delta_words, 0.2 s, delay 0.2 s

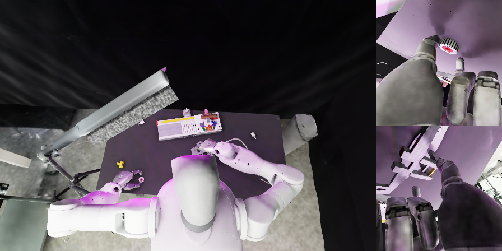R 73 1231 343, -23 97 -12, 52 1 -85, 57, tips -51 -63 200, -49 -132 201, -26 -79 97, -5 -80 91, 14 -85 82. L -309 1287 204, 50 86 3, -5 -1 100, 48, tips -47 74 195, -47 135 196, -22 83 95, -3 85 90, 15 90 78. Camera 1301, -1 91 40, 100 1 0

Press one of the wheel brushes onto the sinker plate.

R right 0 open 2t500500500i500500500r500500500 L right 2 down 4 tipaway 0 close 44t505510497i504488498m500500500
